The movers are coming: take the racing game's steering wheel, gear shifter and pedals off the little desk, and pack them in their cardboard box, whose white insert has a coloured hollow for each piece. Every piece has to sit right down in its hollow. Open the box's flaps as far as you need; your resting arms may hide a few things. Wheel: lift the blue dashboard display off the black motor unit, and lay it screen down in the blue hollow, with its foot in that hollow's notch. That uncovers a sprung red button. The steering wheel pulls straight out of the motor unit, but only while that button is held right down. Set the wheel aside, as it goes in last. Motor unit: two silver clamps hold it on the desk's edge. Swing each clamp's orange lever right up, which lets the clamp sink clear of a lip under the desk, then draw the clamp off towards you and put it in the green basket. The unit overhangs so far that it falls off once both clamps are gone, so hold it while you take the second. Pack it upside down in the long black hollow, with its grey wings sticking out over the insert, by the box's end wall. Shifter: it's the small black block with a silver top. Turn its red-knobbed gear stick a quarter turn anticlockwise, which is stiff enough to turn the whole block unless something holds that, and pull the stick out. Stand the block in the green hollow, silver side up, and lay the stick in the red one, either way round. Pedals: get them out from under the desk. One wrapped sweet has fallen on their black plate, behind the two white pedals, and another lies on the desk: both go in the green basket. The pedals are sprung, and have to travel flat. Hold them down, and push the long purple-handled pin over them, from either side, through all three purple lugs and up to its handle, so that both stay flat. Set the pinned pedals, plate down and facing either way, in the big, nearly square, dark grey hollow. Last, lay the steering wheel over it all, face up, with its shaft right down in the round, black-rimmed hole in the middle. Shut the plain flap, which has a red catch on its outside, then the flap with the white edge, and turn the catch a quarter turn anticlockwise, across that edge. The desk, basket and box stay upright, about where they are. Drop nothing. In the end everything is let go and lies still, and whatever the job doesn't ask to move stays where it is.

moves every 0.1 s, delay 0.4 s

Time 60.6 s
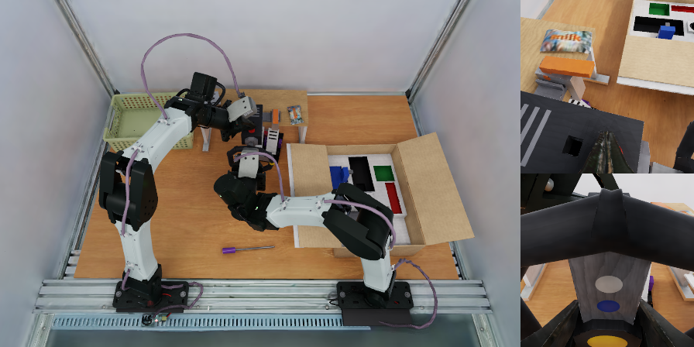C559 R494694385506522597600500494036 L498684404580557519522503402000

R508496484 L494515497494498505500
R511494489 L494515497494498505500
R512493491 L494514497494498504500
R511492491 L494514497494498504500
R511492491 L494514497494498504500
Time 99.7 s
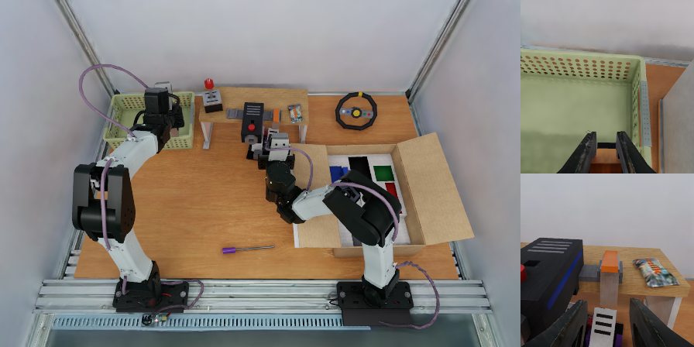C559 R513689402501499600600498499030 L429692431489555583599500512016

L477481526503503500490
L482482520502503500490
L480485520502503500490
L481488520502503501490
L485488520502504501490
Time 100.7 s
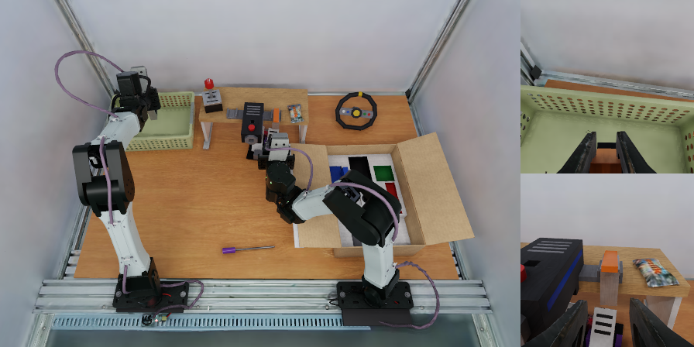C559 R513689402501499600600498499030 L406696449485553584599501517016

L508510500502504500490
L507505500503504500490
L507500500503504500490
L507496500503503500490
L507495500502503501490
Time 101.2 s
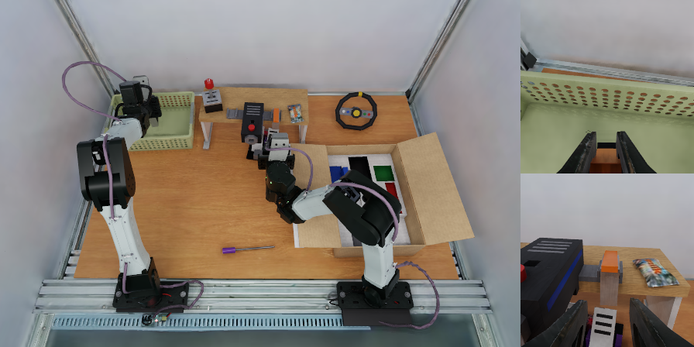C559 R513689402501499600600498499030 L406707450486554583599500516016

L507495500502503501490
L507497499501503500490
L507498498501503500490
L507498498500503500490
L507496498500503500490
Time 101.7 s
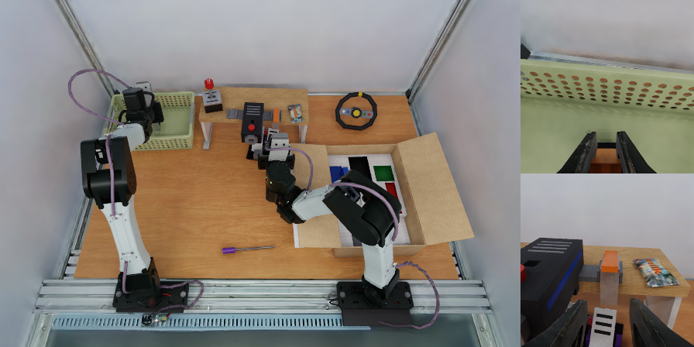C559 R513689402501499600600498499030 L406712450486552584599500516016

L507496497499503500490
L507496497499503500490
L507496496499503500490
L507496496498503500490
L507496496498503500490
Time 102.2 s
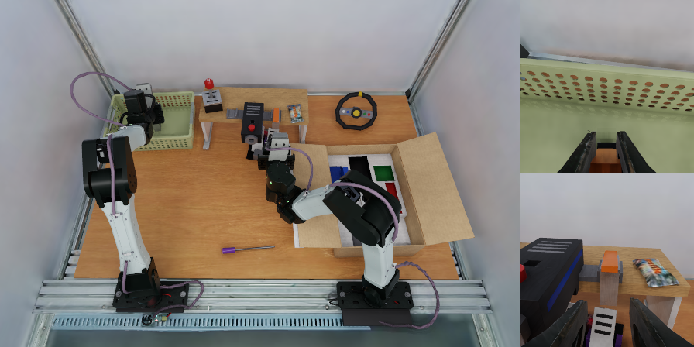C559 R513689402501499600600498499030 L406713450486550585599500516016

L507496496498503500490
L507496496498503500490
L507496496498503500490
L507496496498503500490
L507496496498503500490
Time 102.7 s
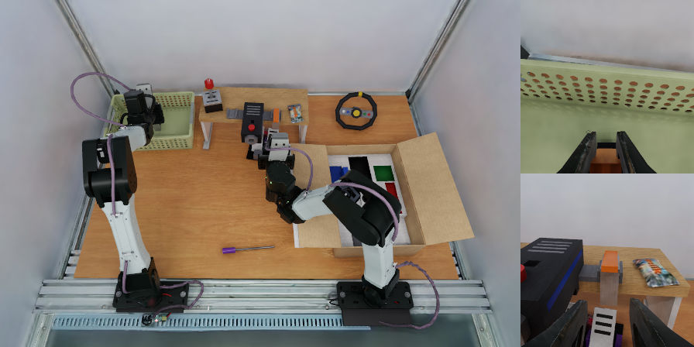C559 R513689402501499600600498499030 L406713451486550586599500516016

L507496496498503500490
L506496496498503500490
L505496496
L504496496
L504496496
L504496496
L503496496
L502496496
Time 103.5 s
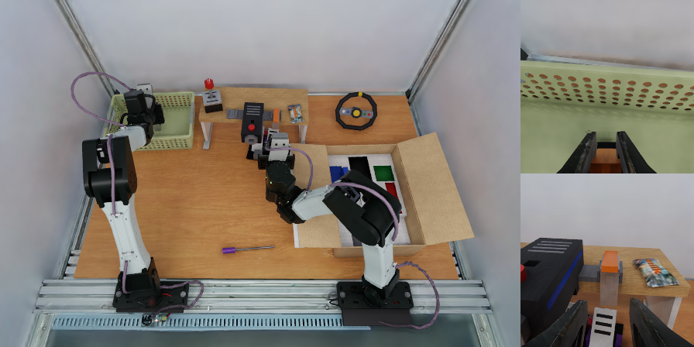C559 R513689402501499600600498499030 L407713451487550586599501514016

L500496498
L499496500
L499496501
L499496501
L499496501
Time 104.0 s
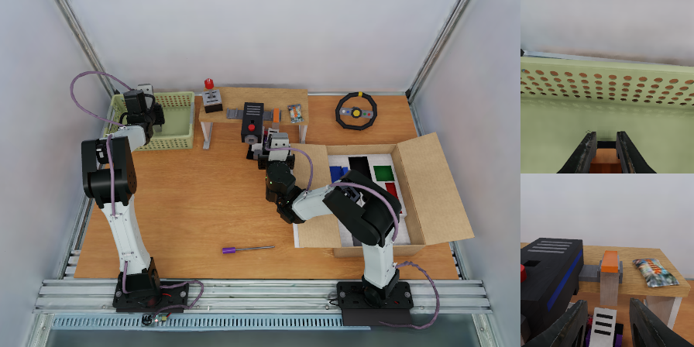C559 R513689402501499600600498499030 L408713449489552584599501512016

L498496501
L498496501
L498496501
L499496501
L499496501
L499496501501499500521
L499496501501499500521
L499496501501499500518
L498498501
L498500501
L498502501
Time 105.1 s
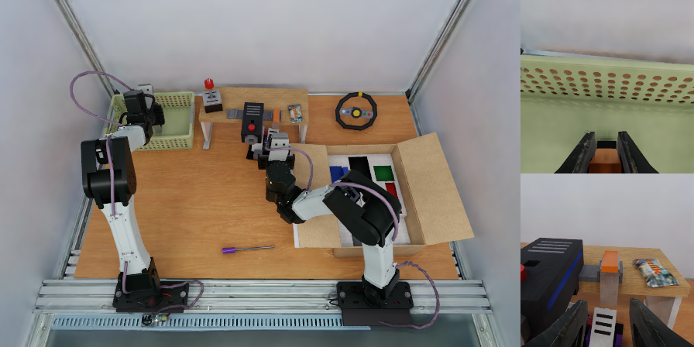C559 R513689402501499600600498499030 L408712449489552585599501512035

L501495489
L502488477
L503474466
L503459464
L511459468504499495500
L518470470505500490500
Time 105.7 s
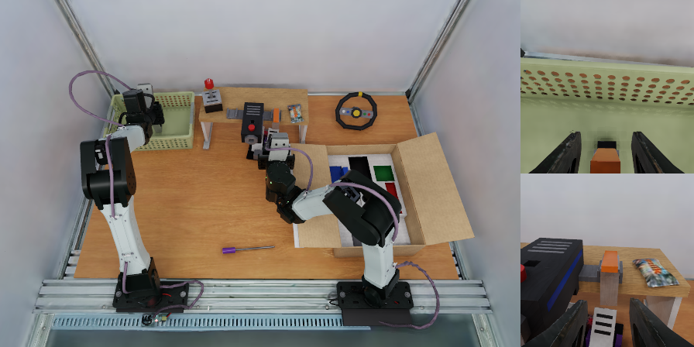C559 R513689402501499600600498499030 L408712446489553584599501512035

L528492474504501482500
L537507479504502476500
L542509484506503472500
L544502487509503470500
L544493488510503469500
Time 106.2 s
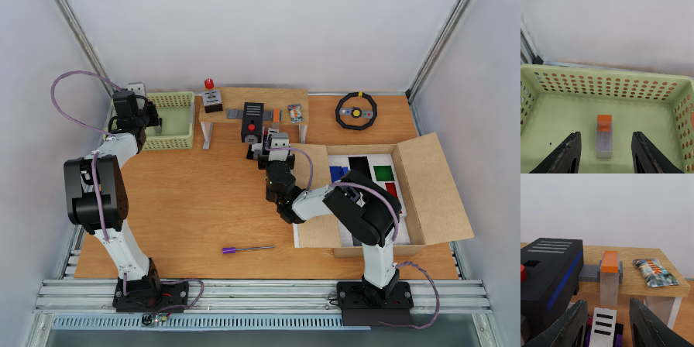C559 R513689402501499600600498499030 L412694432491547588599495513035

L543487489511504469500
L543486489510504469500
L543488489509505468500
L544490488507506468539
L544490487506507468539
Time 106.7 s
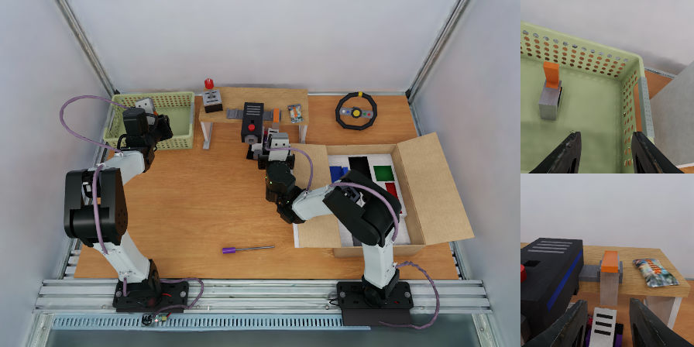C559 R513689402501499600600498499030 L427698423509544590593464508035

L544489486504508468526
L544488486503508468500
L543488486502509468500
L543489485501509469500
L543490484499510469500
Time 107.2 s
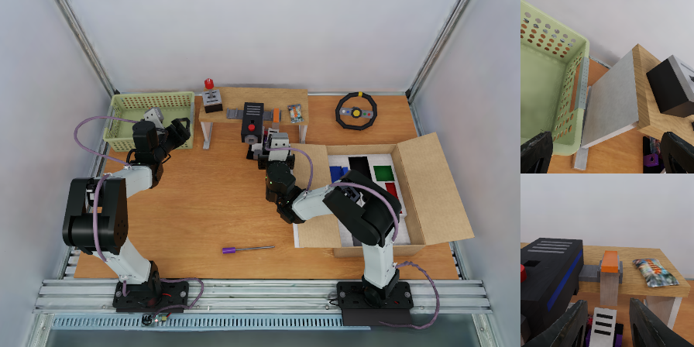C559 R513689402501499600600498499030 L442697416528532590575434500074

L543490483498511470500
L543491483497512470500
L543493482495512471500
L541496483494512473500
L536500485493512476500
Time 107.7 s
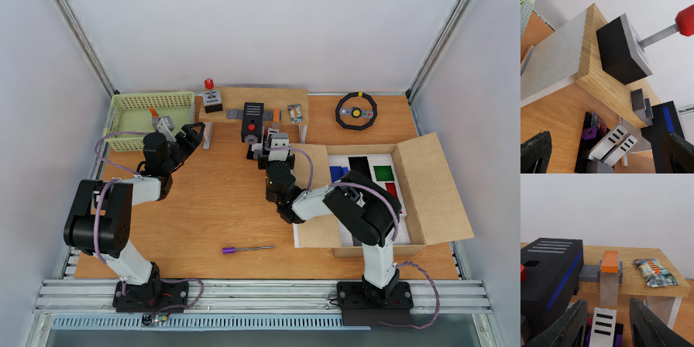C559 R513689402501499600600498499030 L458694409547520586548413494074

L530505489492510480500
L519507494494507486500
L517507495494506489500
L515508495495505490500
L515510495494505491500
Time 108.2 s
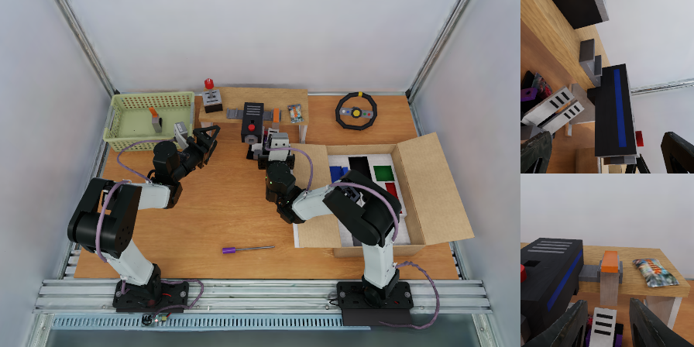C559 R513689402501499600600498499030 L472690402563507578520402493074

L514512495494505492500
L513512496494505493500
L512512496495505494500
L512513496495505494500
L511513497495504495500
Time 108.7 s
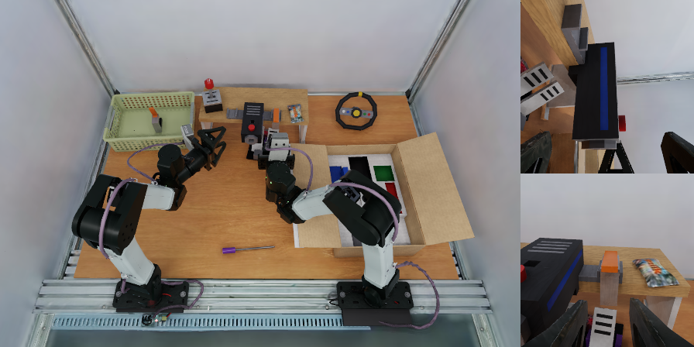C559 R513689402501499600600498499030 L477688400568503573508400496074

L508513499496503496500
L506513500496502498500
L504513501497501499500
L504514501497501499500
L504514501497501500500
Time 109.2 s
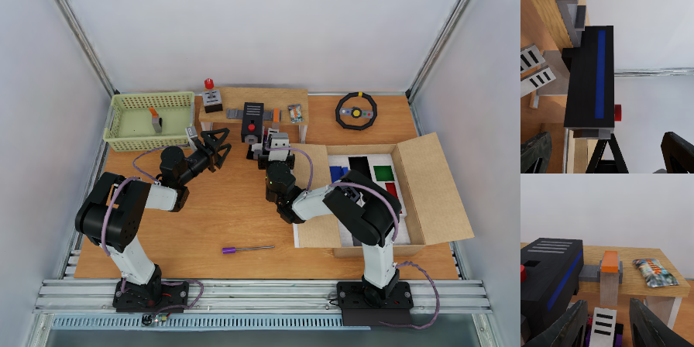C559 R513689402501499600600498499030 L480688398571500570502400498074

L504514501497501500500
L503515501497501500500
L503515501497501500500
L503515501497501500500
L503515501496501500500
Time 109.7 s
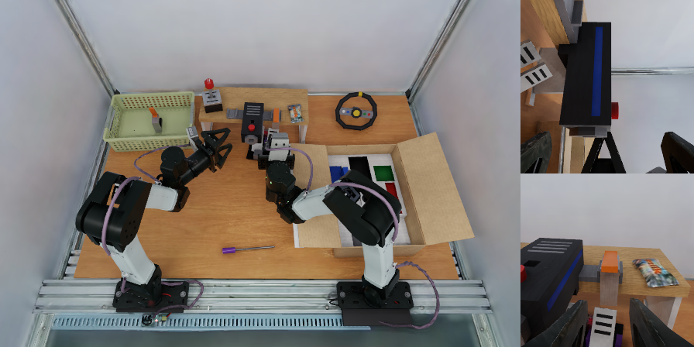C559 R513689402501499600600498499030 L480687398571499570501400498074

L503515501496501500500
L503514501497501500500
L503510501
L502510501
L502509501
L502509501
L502509501
